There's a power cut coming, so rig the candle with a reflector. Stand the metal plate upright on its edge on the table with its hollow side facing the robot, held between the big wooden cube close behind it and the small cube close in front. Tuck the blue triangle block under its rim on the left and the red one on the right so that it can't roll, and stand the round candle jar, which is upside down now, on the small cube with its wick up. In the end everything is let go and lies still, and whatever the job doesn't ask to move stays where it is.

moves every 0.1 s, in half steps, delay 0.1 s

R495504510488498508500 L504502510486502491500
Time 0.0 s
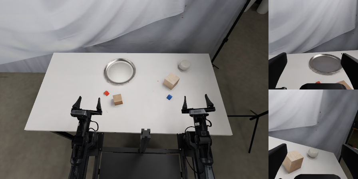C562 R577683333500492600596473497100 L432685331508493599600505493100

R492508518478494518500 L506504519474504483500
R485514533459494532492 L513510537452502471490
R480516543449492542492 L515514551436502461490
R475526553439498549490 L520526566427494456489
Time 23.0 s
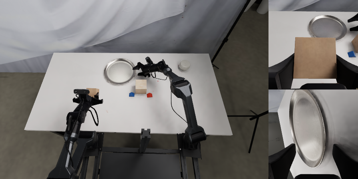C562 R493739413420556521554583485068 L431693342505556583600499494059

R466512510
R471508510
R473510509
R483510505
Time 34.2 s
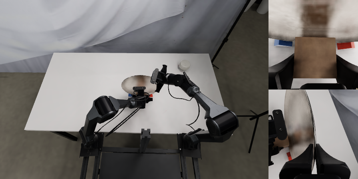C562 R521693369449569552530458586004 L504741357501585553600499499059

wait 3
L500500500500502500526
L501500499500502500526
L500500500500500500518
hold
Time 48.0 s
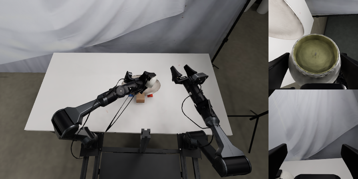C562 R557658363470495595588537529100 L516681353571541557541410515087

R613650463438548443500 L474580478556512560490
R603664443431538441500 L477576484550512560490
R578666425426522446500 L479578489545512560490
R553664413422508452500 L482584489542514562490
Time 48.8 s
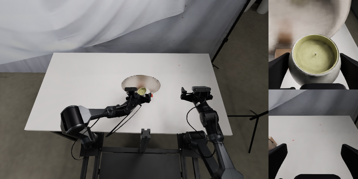C562 R575688344498550587600501502100 L508711348548554569587462469087

R506548483480500494500 L479564506533518559490
R506542486485502495500 L479562522532516555490
R506542486483502497500 L487546539521512535490
R506542486485502495500 L495530548513508520490
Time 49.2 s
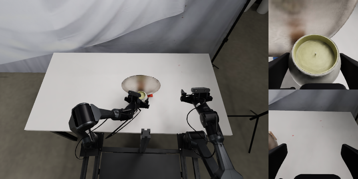C562 R575689344498551586600501502100 L504722349538557573591491459087

R506536489486500497500 L501508537507504507490
R504524493492500497500 L508494520506504500490
R501512499 L512488508506504497490
R500506500 L514490501503504497490
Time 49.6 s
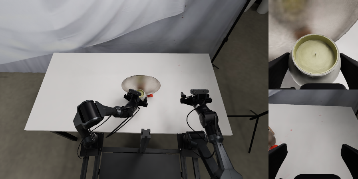C562 R576693342499556583600499502100 L502726355535557574591499458087

L513492499
L511490500
L508492500
L507494499
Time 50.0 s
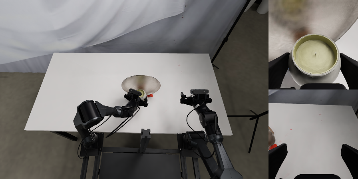C562 R576694342499557582600499502100 L503725355536556574590499457087

L506496500
L504498499
hold
hold
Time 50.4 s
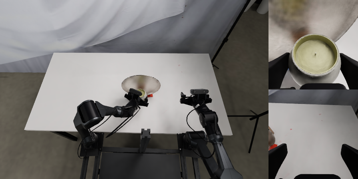C562 R576694342499557582600499502100 L504725355536556575590499457087

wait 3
L500510511
L501520521
L499526520
L497526517
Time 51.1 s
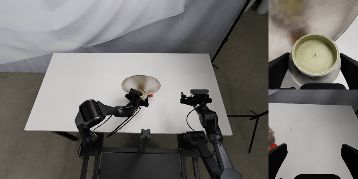C562 R576694342499557582600499502100 L505728356537556574589499455087

L495514513
L494510508
L491510505
L490510504
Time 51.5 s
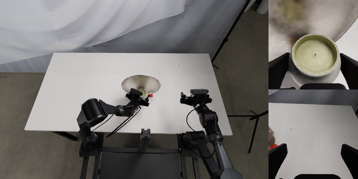C562 R576694342499557582600499502100 L506728357538555574589498455087

L490510504500498503514
L490510504500498503513
L490510504500498503510
L492512500
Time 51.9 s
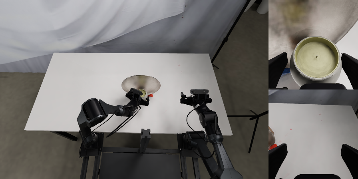C562 R576694342499557582600499502100 L505728358538554575590499456099

L494512497
L496510496
L488492476
L479474454
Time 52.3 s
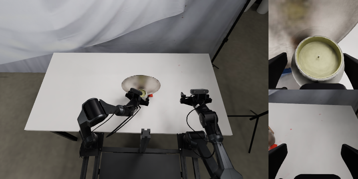C562 R576694342499557582600499502100 L504728358537554575590499456099

L467454432
L463440417499502499500
L458430408502506496500
L454424404506508492500
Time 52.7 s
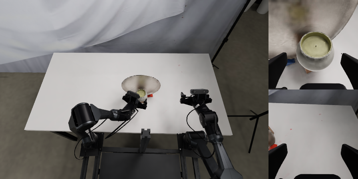C562 R576694342499557582600499502100 L499719346539554575589498455099

L455434419507508490500
L458448435506508492500
L472472464503506494500
L485488481
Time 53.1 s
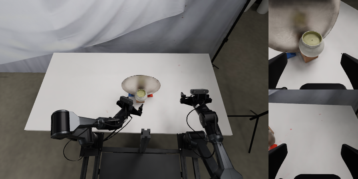C562 R576694342499557582600499502100 L494709335545549575587495452099

L493498493
L496498493
L497500494
L497500494
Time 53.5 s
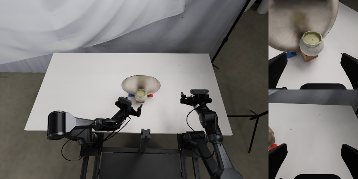C562 R576694342499557582600499502100 L493708334546548575587494451099

L496500496
hold
hold
hold
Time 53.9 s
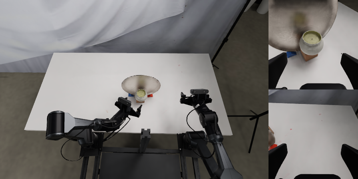C562 R576694342499557582600499502100 L493708334546548575587494450099

hold
hold
hold
hold
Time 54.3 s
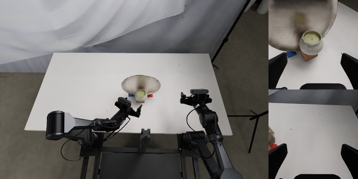C562 R576694342499557582600499502100 L493708334546548575587494450099

hold
hold
hold
hold
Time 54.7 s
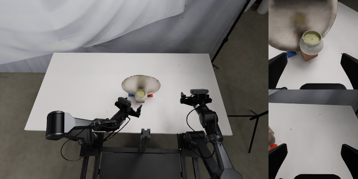C562 R576694342499557582600499502100 L493708334546548575587494450099

hold
hold
hold
hold
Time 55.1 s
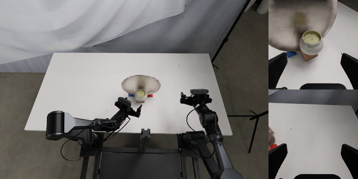C562 R576694342499557582600499502100 L493708334546548575587494450099

done
